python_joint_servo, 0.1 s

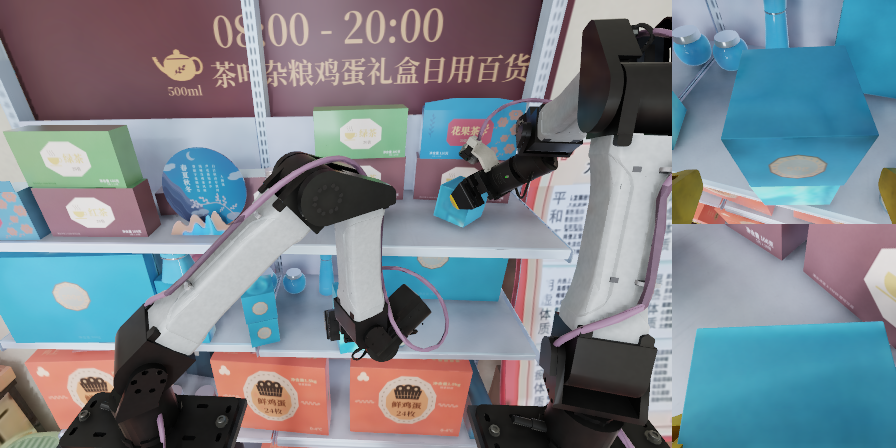R joints -12 108 75 -22 -38 -44, 467 -244 364, 56 51 -65, 69 -73 3, 69. L joints -58 144 56 28 -60 -54, 324 -2 147, 87 24 -43, 25 -97 -2, 93. Camera -246 0 670, 88 6 -47, 5 -100 -2
right.servo_j([-0.204, 1.893, 1.302, -0.377, -0.668, -0.760])
right.gripper.move(0.069)
left.servo_j([-1.013, 2.509, 0.985, 0.493, -1.046, -0.942])
left.gripper.move(0.093)

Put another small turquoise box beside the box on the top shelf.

right.servo_j([-0.205, 1.917, 1.303, -0.383, -0.669, -0.761])
right.gripper.move(0.035)
left.gripper.move(0.094)
